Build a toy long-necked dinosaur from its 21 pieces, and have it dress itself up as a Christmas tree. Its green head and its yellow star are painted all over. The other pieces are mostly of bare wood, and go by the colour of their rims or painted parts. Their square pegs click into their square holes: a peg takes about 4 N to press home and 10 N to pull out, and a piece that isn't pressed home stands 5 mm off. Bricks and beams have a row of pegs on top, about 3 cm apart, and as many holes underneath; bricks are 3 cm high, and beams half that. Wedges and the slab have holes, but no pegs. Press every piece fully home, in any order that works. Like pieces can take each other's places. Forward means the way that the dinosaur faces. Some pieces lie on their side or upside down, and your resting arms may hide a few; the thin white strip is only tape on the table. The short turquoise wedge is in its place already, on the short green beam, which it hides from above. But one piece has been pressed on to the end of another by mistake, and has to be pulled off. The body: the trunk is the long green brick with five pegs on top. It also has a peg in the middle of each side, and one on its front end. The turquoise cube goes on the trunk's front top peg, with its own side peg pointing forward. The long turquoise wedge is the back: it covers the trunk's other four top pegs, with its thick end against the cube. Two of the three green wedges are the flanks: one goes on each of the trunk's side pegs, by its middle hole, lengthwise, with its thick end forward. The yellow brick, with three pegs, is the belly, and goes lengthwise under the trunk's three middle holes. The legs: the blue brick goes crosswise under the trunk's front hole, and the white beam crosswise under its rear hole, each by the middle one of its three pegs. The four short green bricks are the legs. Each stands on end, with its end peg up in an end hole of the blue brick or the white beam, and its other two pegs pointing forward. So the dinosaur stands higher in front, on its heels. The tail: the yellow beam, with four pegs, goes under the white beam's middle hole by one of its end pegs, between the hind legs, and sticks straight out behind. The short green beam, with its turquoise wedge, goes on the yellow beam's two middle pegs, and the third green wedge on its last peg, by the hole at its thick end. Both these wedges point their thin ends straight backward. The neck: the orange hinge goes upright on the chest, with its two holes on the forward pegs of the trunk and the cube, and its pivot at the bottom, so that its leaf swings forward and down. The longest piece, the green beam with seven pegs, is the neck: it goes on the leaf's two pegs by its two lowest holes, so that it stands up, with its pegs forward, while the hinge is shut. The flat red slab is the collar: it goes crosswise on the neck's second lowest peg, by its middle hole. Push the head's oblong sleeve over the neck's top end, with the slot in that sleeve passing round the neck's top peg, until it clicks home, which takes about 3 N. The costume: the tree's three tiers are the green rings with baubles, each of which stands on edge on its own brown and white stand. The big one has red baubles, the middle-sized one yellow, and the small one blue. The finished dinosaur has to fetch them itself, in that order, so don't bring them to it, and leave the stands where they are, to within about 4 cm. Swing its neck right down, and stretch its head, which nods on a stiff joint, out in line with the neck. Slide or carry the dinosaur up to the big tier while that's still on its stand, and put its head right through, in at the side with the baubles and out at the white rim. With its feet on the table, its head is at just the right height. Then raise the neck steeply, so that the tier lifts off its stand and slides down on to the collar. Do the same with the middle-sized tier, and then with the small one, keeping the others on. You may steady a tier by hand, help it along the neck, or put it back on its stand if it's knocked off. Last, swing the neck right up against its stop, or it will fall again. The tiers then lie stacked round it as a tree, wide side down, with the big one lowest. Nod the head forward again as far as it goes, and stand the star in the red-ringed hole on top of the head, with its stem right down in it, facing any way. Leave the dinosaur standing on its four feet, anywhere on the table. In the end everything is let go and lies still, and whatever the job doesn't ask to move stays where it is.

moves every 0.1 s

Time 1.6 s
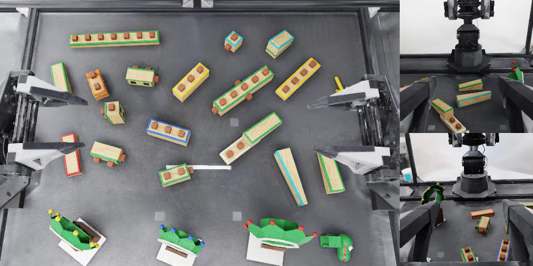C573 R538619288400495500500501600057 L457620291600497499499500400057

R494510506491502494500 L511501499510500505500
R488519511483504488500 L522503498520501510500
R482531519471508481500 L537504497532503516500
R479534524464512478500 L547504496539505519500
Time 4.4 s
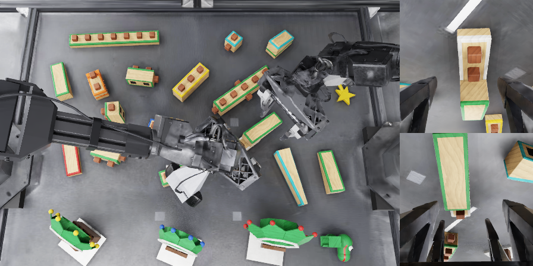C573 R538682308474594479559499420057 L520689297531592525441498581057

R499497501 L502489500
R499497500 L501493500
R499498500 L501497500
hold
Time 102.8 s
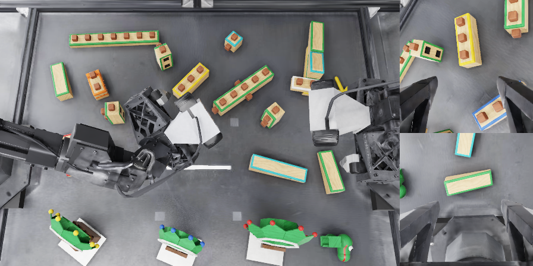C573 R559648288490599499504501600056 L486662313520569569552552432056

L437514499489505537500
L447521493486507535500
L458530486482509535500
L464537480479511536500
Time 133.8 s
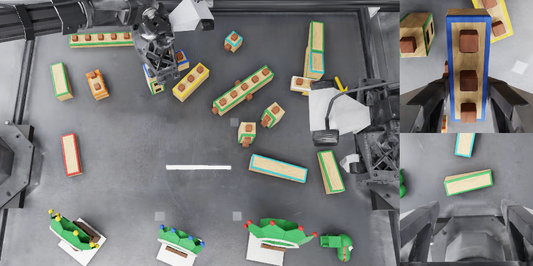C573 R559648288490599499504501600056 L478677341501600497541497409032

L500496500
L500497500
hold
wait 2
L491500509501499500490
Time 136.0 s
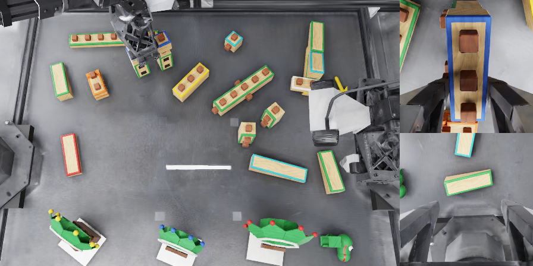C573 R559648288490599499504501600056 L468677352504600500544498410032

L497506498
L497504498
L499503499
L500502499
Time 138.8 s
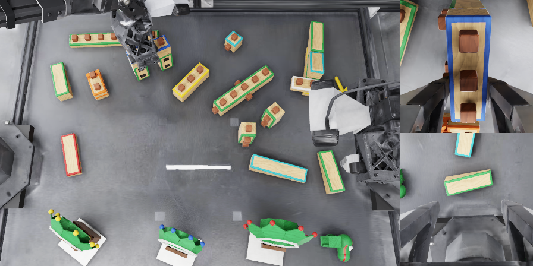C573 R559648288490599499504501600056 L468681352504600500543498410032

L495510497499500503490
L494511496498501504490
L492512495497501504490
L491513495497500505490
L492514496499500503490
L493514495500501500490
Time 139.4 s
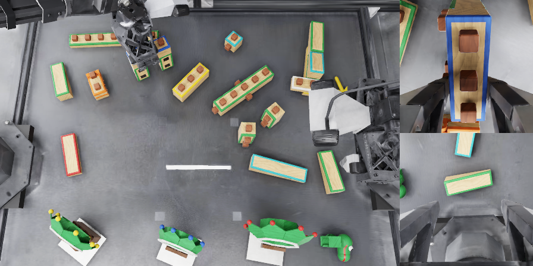C573 R559648288490599499504501600056 L468681352504600501543499410032

L492513496500501504490
L491512496500500508490
L491510496496500509490
L491509496493500509490
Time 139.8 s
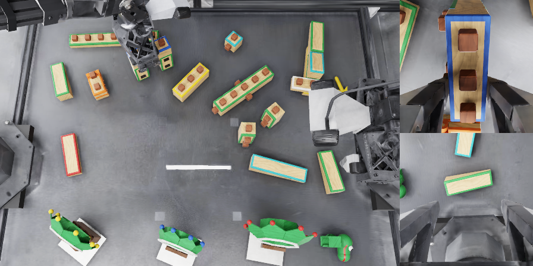C573 R559648288490599499504501600056 L468682352502600502543501410032

L491511495492500504490
L492512496493500500490
L492512495497499500490
L493513495500499501490
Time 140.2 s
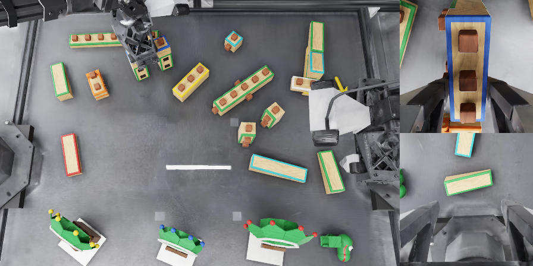C573 R559648288490599499504501600056 L468682352504600499542498409032

L492513494500499503490
L492512494498500505490
L492511495497500505490
L493511495497500505490
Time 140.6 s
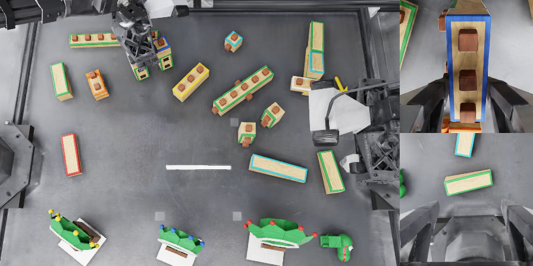C573 R559648288490599499504501600056 L468682352504600501542499409032

L493511495497500505490
L493511495497499504490
L493511495497499504490
L493511495497499504490
L493511495497499504490
L493511495497499504490
L496503497498499502490
L499495500499499499490
L499489497499495500490
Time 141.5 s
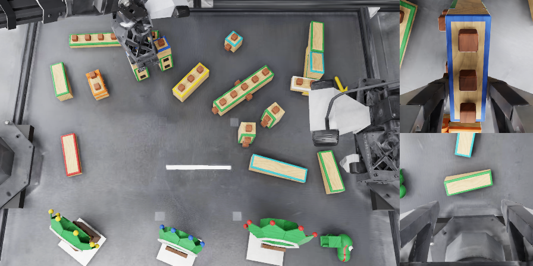C573 R559648288490599499504501600056 L467682351503600500543499410032

L500482493499492500490
L503479484499481500490
L507478476499472499490
L509478465499462499490
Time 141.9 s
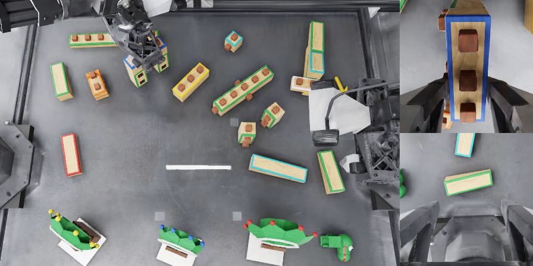C573 R559648288490599499504501600056 L467678346501600498568498426032

L507479458499456500490
L504480455499452501490
L503482455499452501490
L506485459500452502490
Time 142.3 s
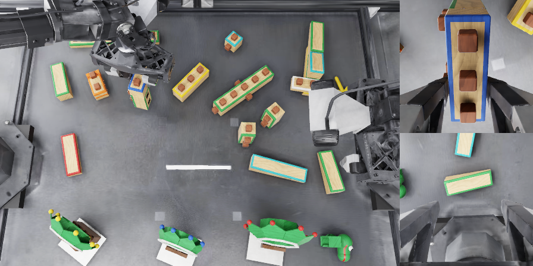C573 R559648288490599499504501600056 L468673330499600497598500481031

L509487462501452502490
L518490464501451502490
L525491467501451502490
L534495469502452502490
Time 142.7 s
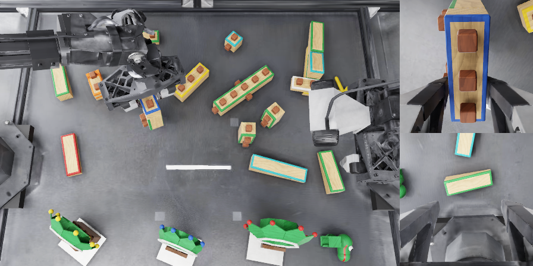C573 R559648288490599499504501600056 L474671318497600498589504545031

L539501468502452502490
L542505465503452502490
L543507463503452502490
L539507465503457502490
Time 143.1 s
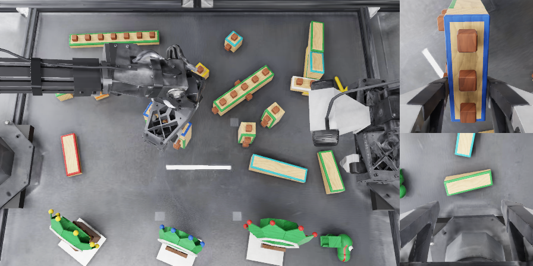C573 R559648288490599499504501600056 L488674305494600499544503590031

L533507466503462501490
L524508475503472501490
L517508482502481500490
L509509491501491500490
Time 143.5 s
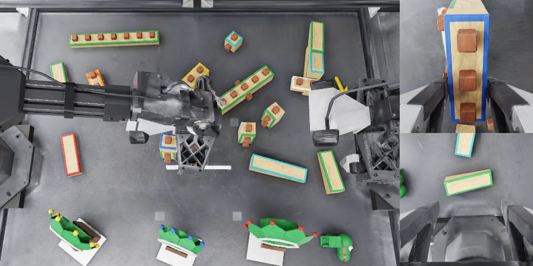C573 R559648288490599499504501600056 L495679297493600500512500599031

L505510496501497499490
L504507499
L501507498
L499504497500500500514
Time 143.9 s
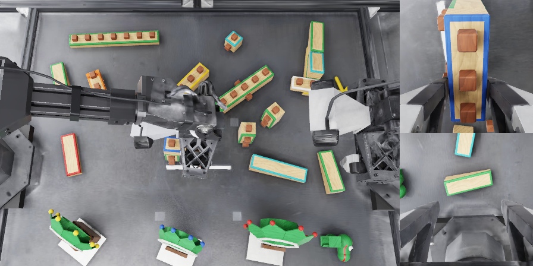C573 R559648288490599499504501600056 L497681297494600501510500600032

L499502497500500500511
L498502497500500501509
L498500497
L498500497
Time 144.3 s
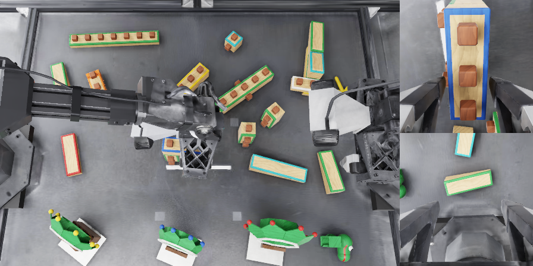C573 R559648288490599499504501600056 L497682297495600501510500600041

L498499497
R492510501500502499500 L499499498
R484521501499504498500
R476537501499507496500 L500486499
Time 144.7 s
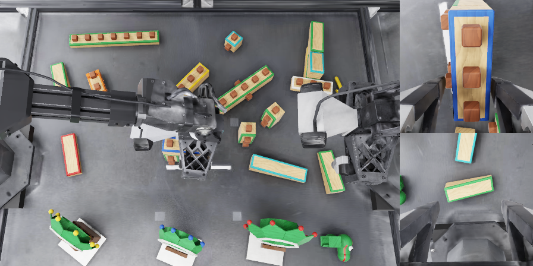C573 R555652288491600499506501600056 L496682296493600501510500600041

R473547502500509495500 L501470500
R473556502500510495500 L496456499499513498516
R476560503500510495500 L490447498498525496516
R482557503500509495500 L479447497498539494509
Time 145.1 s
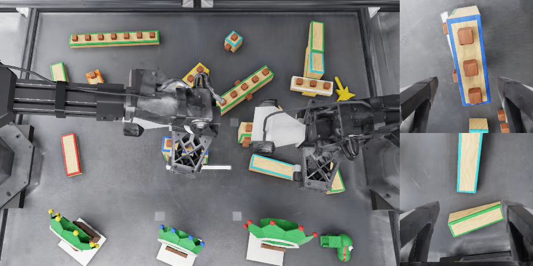C573 R546671288497600499516501599056 L493670296493600501531502595056

R487551504500509496500 L470452496498548494500
R493538503500507497500 L463460495499552495500
R496529503500505498500 L459464495499553495500
R500516503500503499500 L457470495500554496500
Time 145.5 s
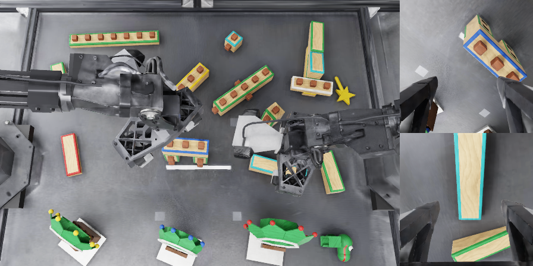C573 R542684288500600499523501597056 L480657294498600500583501556056

R502507503 L456473496500554496500
R502501503 L456478495501553496500
R503501503 L456481495502553495500
R502500503 L455486495503554496500
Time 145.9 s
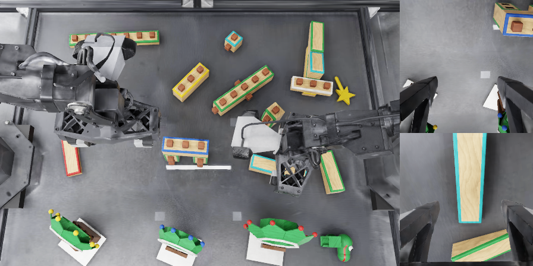C573 R542685288501600499523501597056 L464649293503600500599497489056

R503500503 L455489496503554496500
R502500502 L455494497504553496500
L455498497504553496500
L456502496505554496500
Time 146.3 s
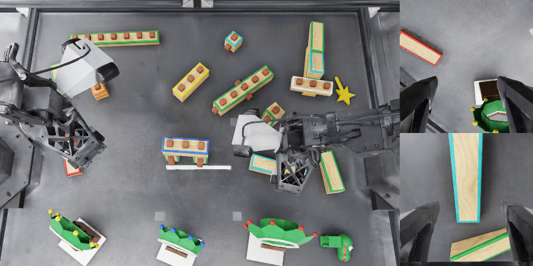C573 R543685289501600499524500597056 L447646292508600499568494427056

L457505496505553496500
L462508497506549497500
L466510497506544497500
L475510498505533498500
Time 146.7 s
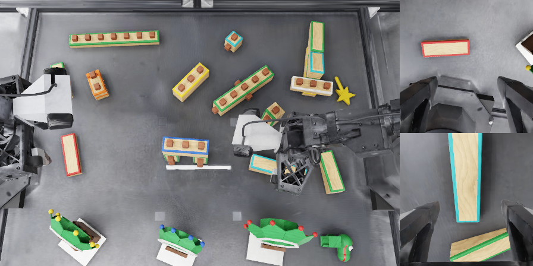C573 R543685289501600499524500597056 L433648291513599499514497401056

L483508499503524499500
L493506500502513500500
L498504501501505501500
L501503501
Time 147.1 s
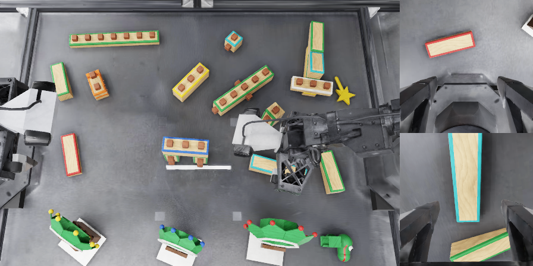C573 R543685289501600499524500597056 L429649291514599499499499400056

L503503500
L503502501
L503503501
L503502501
L502501500
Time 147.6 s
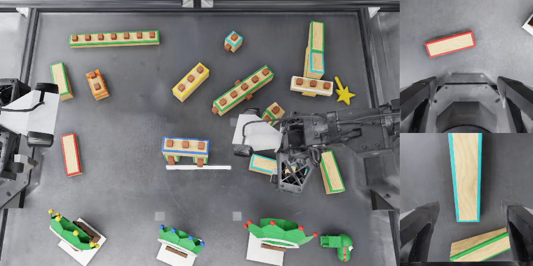C573 R543685289501600499524500597056 L429650291513599499498499400056

hold
hold
hold
R500512498499500500490
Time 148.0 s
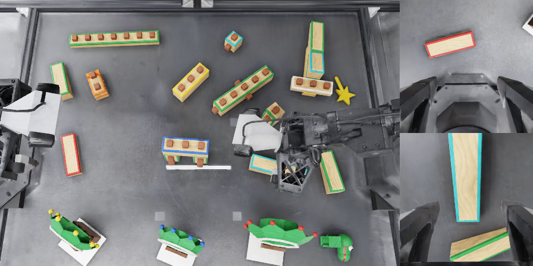C573 R543685289501600499524501597055 L430650291513599499498499400056

R499523496499500501490
R500533497499500500494
R501536498
R501532498
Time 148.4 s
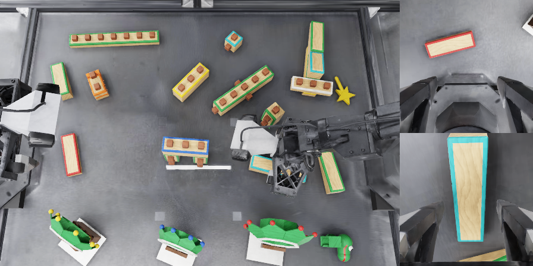C573 R542694288499600499524502597048 L430650291513599499498499400056

R502528498
R502518499
R502510499
R503506499500500498492
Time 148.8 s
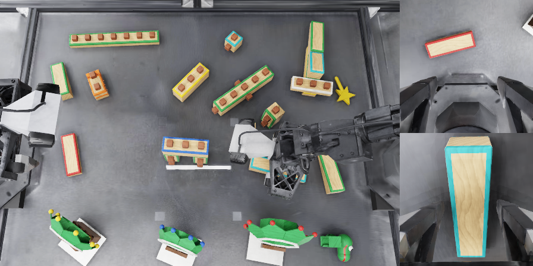C573 R542699288499600498524502597046 L430650291513599499498499400056

R503505499500500498492
R503505499500500499495
R502503499
R501502499
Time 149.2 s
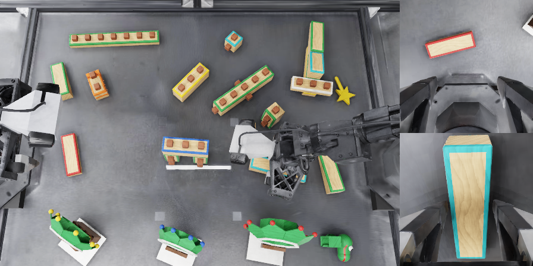C573 R542700288500600498525502597041 L430650291513599499498499400056

hold
R501501500500500499460
R501500500500500499460
R500499500500500500470
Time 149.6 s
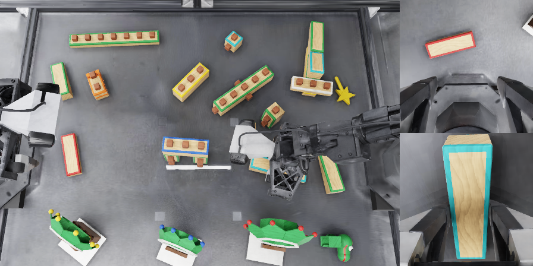C573 R542700288500600498525502597031 L430650291513599499498499400056

R500499500500500500470
R500500500500500500470
R499486500
R498472500
R493450500
R489437500500500503490
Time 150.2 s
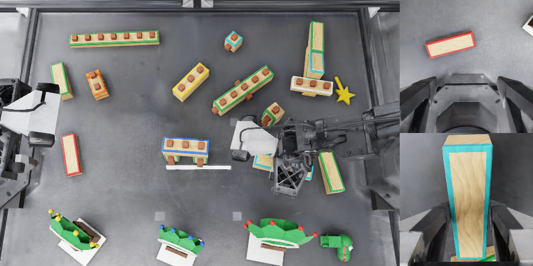C573 R543690288503600499525501597031 L430650291513599499498499400056

R491437500500499503490
R494442501500498503490
R492453509500492503490
R489461517500487503490
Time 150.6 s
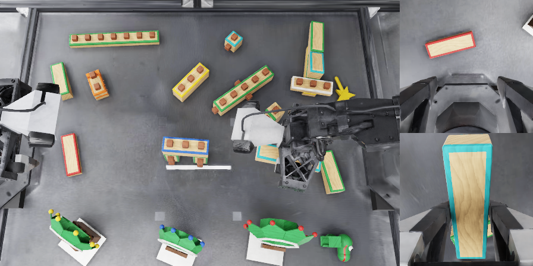C573 R542674289503600499519501598031 L430650291513599499498499400056

R483473535500479503490
R479480548500472503490
R479488561500466503490
R481493568500463502490
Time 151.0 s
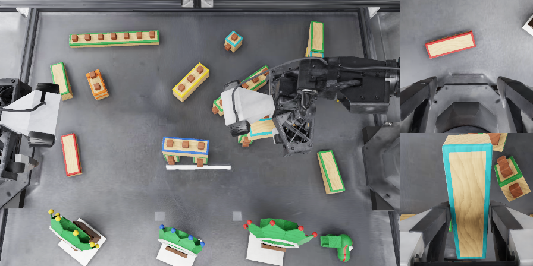C573 R537669306502600499479502598031 L430650291513599499498499400056

R486499568500466501490
R490503564501469501490
R493510549501477502490
R495516537501484502490
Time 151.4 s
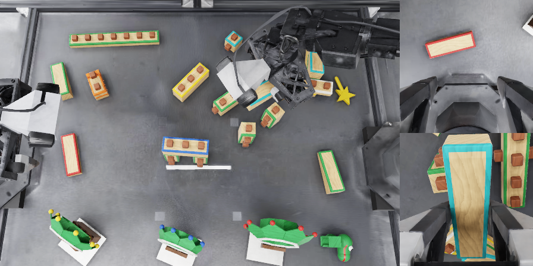C573 R536672326503600499446503584031 L430650291513599499498499400056

R496526522500491502490
R496532511500496502490
R498531505
R500527501
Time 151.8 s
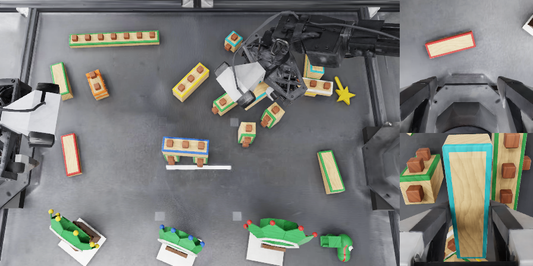C573 R535683329502600499441502581031 L430650291513599499498499400056

R500515501
R500506501
hold
hold
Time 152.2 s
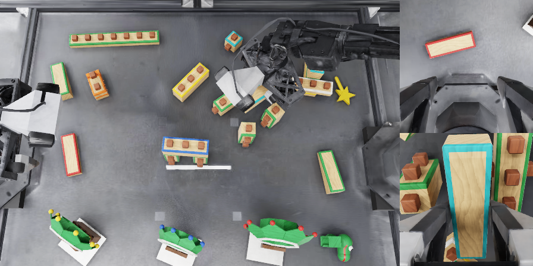C573 R535686329502600499441502581031 L430650291513599499498499400056

hold
R500499502
hold
hold
hold
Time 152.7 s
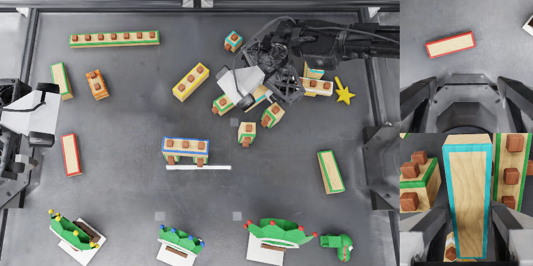C573 R535686330502600499441502581031 L430650291513599499498499400056

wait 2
R493499506
R489499513
R487500515
R487500514
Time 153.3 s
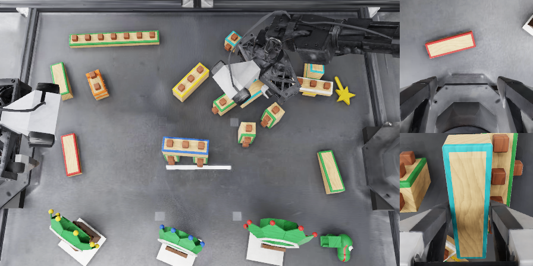C573 R533686333502600499441502581031 L430650291513599499498499400056

R488500512
R489500510
R491500508
R492499507
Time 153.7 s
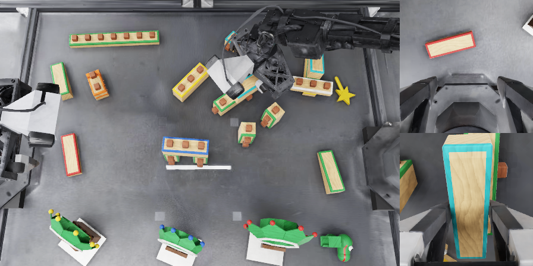C573 R531687336502600499441502581031 L430650291513599499498499400056

R494502506
R494504505
R494505504
R495502503
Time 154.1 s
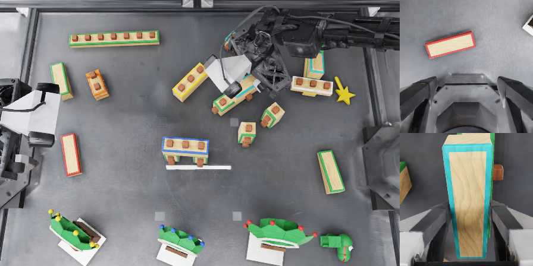C573 R530689336502600498441503581031 L430650291513599499498499400056

R496500503
R496499502
R496499502
R496498502
R496498502
R497499501
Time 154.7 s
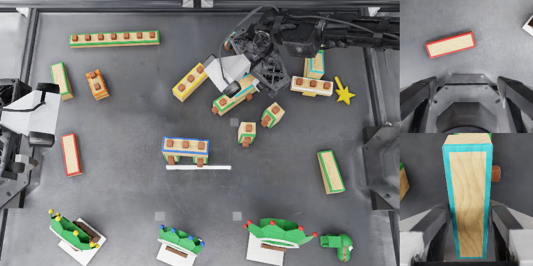C573 R529689337502600499441502581031 L430650291513599499498499400056

R498499501
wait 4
R500500499
R499501499
hold
R500502499
R499503500
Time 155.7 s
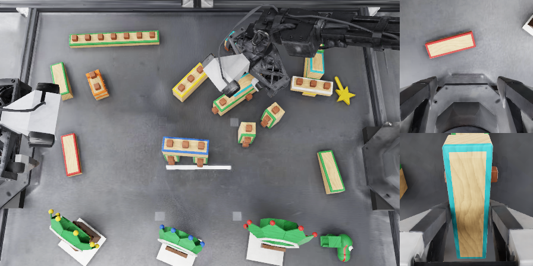C573 R529689337501600499441502581031 L430650291513599499498499400056

R500504499
R500504499
R501504499
R501504499
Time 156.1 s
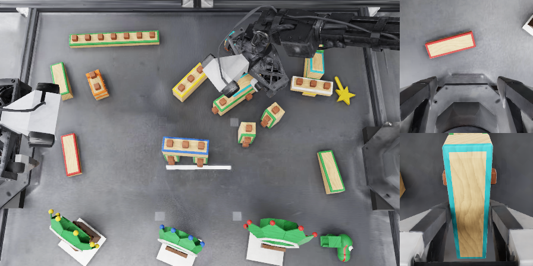C573 R528689337501600499441501581031 L430650291513599499498499400056

R501504499
R501503499
R501503498
R502502498
R501502498
R502502498
R502502499
R502502498
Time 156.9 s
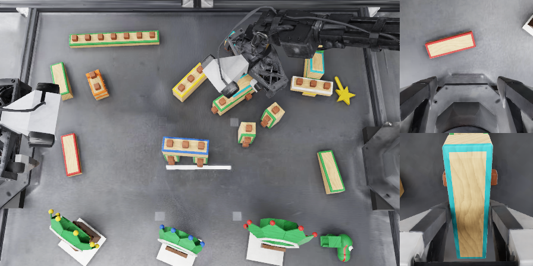C573 R528690337501600499441501581031 L430650291513599499498499400056

R501501499
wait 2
R502503498
R503505498500500499490
R504507498499500498490
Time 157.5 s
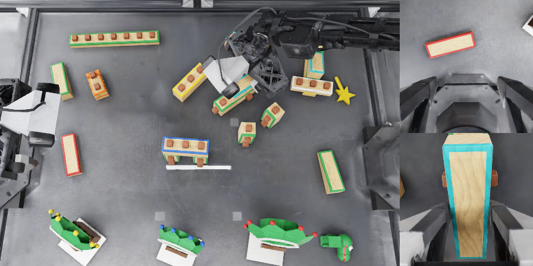C573 R529690337501600499441501581031 L430650291513599499498499400056

R505509497
R506509497
R505511497
R505513496498500497490
R507515496498500496490
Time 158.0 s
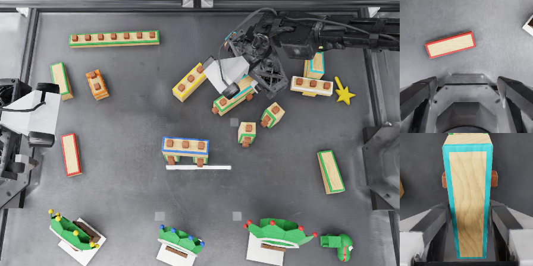C573 R529691337501600499441501581031 L430650291513599499498499400056

R508517495498500496490
R508516495497500497490
R507514495496500499490
R507512495496500497490
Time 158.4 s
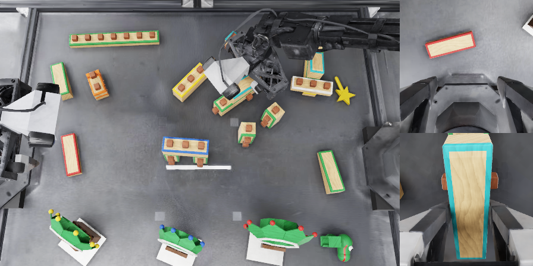C573 R529692337500600498441501581031 L430650291513599499498499400056

R507512495496500494490
R508512495499500493490
R507512496501500494490
R506512496501500497490
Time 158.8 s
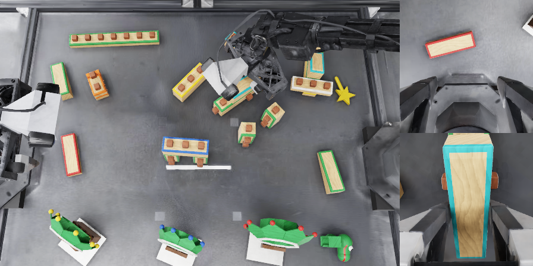C573 R529692337502600500441502581031 L430650291513599499498499400056

R506513496500500500490
R507513495498500500490
R507512495496501498490
R507512495496500496490
